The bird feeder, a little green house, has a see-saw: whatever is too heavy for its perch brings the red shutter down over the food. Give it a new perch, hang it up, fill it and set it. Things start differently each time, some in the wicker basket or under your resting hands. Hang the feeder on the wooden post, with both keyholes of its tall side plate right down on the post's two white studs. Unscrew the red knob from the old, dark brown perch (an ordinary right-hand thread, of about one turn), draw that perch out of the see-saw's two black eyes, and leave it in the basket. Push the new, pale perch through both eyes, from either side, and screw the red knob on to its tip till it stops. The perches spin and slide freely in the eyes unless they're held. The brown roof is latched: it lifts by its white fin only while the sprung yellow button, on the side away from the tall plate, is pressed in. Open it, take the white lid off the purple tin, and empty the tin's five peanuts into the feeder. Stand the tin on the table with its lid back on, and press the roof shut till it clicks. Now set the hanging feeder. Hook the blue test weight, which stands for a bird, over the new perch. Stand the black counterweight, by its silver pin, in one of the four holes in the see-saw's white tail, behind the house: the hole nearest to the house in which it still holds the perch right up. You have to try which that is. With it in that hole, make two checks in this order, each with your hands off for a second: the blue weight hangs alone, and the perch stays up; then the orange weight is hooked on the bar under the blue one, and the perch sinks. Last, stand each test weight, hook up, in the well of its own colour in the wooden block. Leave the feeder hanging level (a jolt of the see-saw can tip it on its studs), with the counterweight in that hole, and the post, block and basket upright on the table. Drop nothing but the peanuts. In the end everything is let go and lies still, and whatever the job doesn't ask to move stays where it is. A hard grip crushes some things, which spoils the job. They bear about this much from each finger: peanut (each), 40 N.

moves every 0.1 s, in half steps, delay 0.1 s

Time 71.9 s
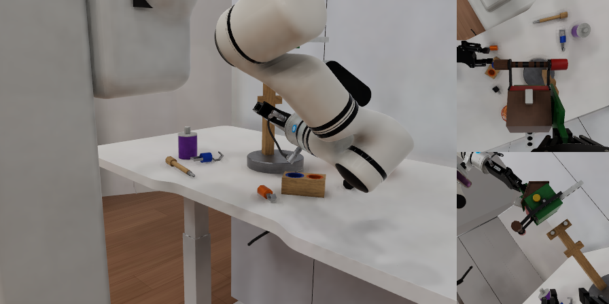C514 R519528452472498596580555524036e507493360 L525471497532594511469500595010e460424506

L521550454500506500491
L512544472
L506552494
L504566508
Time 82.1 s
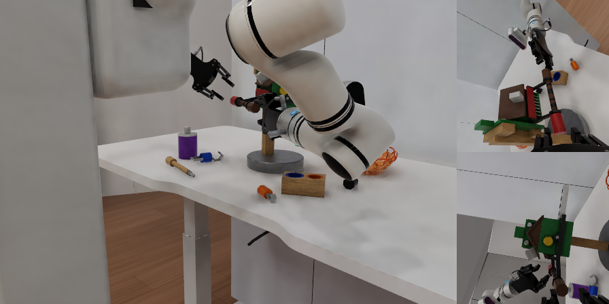C514 R517529461472499596519598507036e511491359 L499523501574553459439578490035e402486497

Re512496498 L496510500490490500500e500514480
L498506496494496500500
hold
hold
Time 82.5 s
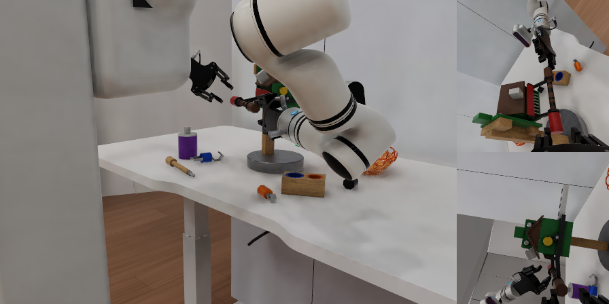C514 R517529461472499596520598507036e512491358 L499524501576551460439578484035e402487495

hold
hold
hold
hold
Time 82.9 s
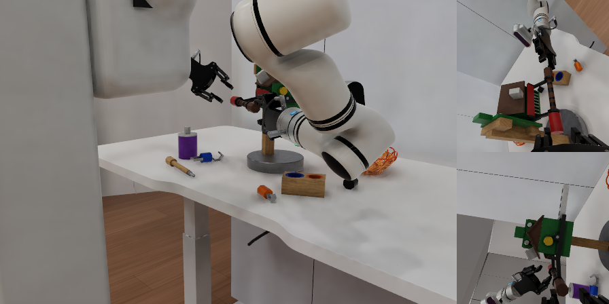C514 R517529461472499596519598507036e512491358 L499524501576551460439578484035e403487495

R498498508496500510500 L510506494492500508500
R494496514492500520500 L520510488486500518500
R492496518492500524500 L528514486494502512500
R492500516490502524500 L528516488
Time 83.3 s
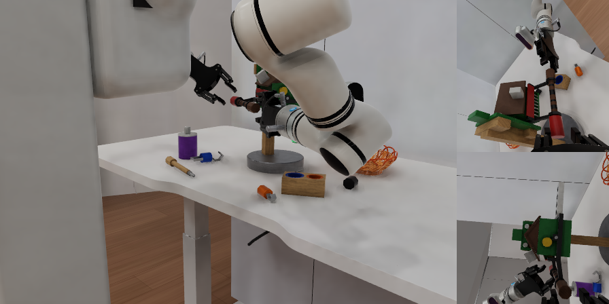C514 R516528463471499596510599504036e512491358 L502525499572554457434572479035e405487497

R492500522494500514500 L524518488
R492500522 L520514488
R494500520 L516512490
R494500512 L510508494
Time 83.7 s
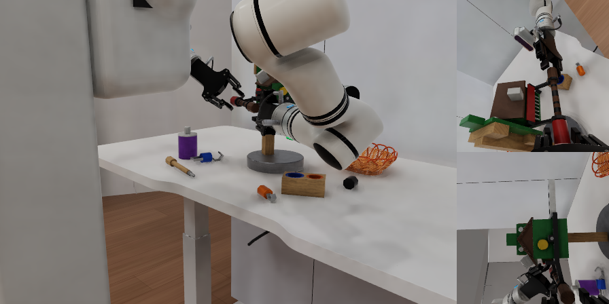C514 R515528467472500596502600500036e512491359 L506528497572554456433572479035e408488496

R494500510 L504502500500500500465
R494500510 L502500502502500500465
R494500512 L502500500502500500477
R496500512 L500500500500500500479
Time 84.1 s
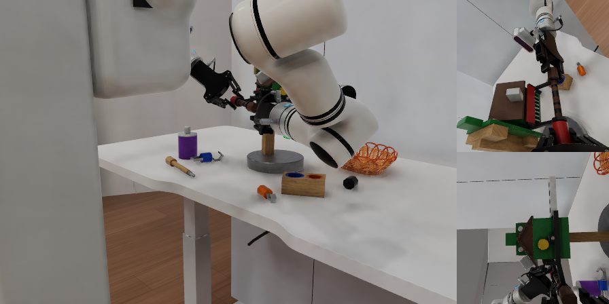C514 R514528469472500596502600500036e512492360 L507529496572554457433572480022e409488496

R494500512 L500502500500500500479
R494500510 L500500500500500500479
R496500508e510498500
R498500504500500500464e510496498
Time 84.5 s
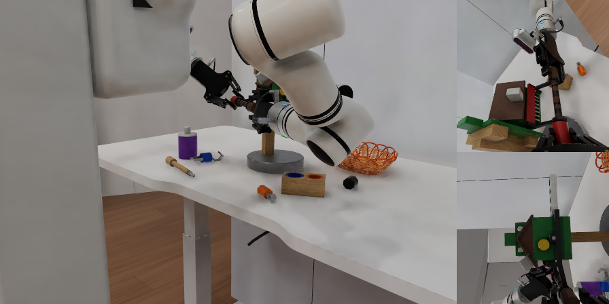C514 R513528471471500596502600501036e512492361 L507529496572554457433572479022e409488496

R500502500500502500464
R500502498500500500476
R500500498500500502482
R500500500500500502482
